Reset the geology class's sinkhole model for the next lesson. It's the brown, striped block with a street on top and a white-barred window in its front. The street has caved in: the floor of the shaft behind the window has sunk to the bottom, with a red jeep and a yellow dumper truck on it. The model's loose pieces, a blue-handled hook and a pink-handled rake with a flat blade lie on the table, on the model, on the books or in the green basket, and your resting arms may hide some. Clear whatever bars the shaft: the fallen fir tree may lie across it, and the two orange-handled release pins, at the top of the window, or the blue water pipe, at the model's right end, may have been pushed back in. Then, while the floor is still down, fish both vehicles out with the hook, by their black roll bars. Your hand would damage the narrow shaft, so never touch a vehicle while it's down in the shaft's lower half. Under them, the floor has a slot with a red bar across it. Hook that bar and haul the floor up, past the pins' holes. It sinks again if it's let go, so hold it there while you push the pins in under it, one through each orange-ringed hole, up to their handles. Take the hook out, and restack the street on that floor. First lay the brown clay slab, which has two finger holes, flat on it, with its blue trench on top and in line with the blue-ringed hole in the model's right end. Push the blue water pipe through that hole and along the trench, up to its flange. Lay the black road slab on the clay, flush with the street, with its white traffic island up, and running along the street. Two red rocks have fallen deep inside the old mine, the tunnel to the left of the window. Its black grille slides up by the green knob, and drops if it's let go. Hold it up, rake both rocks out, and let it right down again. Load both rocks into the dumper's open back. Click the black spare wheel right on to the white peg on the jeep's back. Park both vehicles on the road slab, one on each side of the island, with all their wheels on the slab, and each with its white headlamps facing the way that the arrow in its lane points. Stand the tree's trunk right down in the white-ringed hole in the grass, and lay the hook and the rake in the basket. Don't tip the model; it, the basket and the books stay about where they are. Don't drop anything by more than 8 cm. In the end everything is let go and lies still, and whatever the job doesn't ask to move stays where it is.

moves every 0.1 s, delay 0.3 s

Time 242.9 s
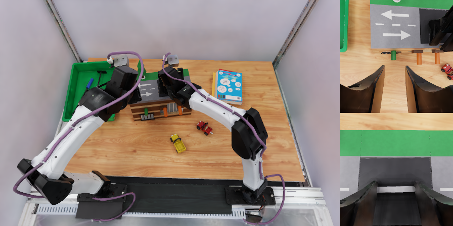C560 R497692406484551585598501518055 L464665374504560580598481509031

R504499501
R504500501
R504500500
R503500500
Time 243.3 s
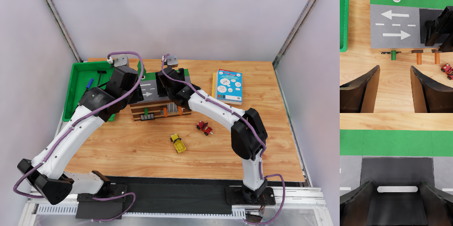C560 R496693406484550585598501518070 L464665374504560580598481509041

R503500500
R503500500
R503500500
R502500500
hold
R502490493 L488510505498501500500
R503480488 L477520511495502501500
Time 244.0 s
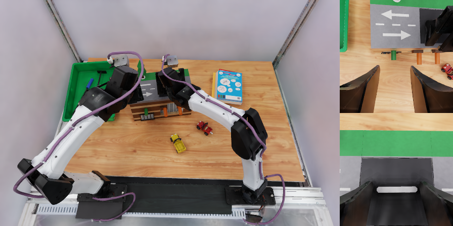C560 R496693406484549585598501518070 L464665374504560580598481509041

R504468482 L462534518490504503500
R502455479 L458546520487508504500
R498450481503499502500 L459552521486511504500
R494446487506499505500 L462555522485514504500
